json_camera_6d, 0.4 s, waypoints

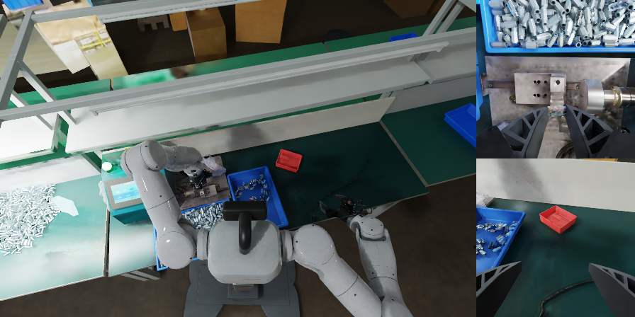R 433 203 1150, -31 -36 88, 93 -33 20, 80. L -203 143 1285, 2 52 85, -96 24 -12, 27. Camera 1314, -1 -52 -85
{"right": {"position": [0.433, 0.203, 1.150], "rotation": [-0.216, -0.875, -0.432, 0.925, -0.325, 0.196], "gripper": 0.080}, "left": {"position": [-0.203, 0.143, 1.285], "rotation": [0.265, 0.819, -0.508, -0.964, 0.235, -0.124], "gripper": 0.027}}

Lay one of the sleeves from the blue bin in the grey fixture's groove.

{"right": {"position": [0.433, 0.203, 1.150], "rotation": [-0.216, -0.875, -0.432, 0.925, -0.325, 0.196], "gripper": 0.080}, "left": {"position": [-0.202, 0.149, 1.295], "rotation": [0.263, 0.821, -0.507, -0.965, 0.232, -0.125], "gripper": 0.000}}
